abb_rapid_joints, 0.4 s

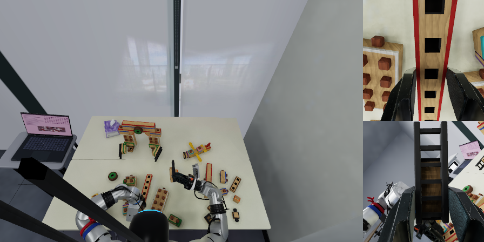R joints -36 -39 0 7 88 52 41, 313 -65 223, 32 92 25, 70 -5 -72, 31. L joints -82 64 -75 -11 13 -45 -75, 230 104 65, 1 -6 -100, 16 98 -6, 31. Camera -62 -68 1000, 68 -4 -73, -3 -100 2
T_ROB_R: MoveAbsJ [-36.3,-39.4,-0.3,7.4,88.5,51.5,41.3], vmax, fine, tool0;
T_ROB_R: g_MoveTo 31.1;
T_ROB_L: MoveAbsJ [-82.3,64.1,-74.7,-10.9,12.7,-45.4,-74.5], vmax, fine, tool0;
T_ROB_L: g_MoveTo 31.3;

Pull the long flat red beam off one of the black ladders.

T_ROB_R: g_MoveTo 0.0;
T_ROB_L: MoveAbsJ [-81.9,63.9,-77.4,-12.5,17.1,-45.0,-74.2], vmax, fine, tool0;
T_ROB_L: g_MoveTo 0.0;
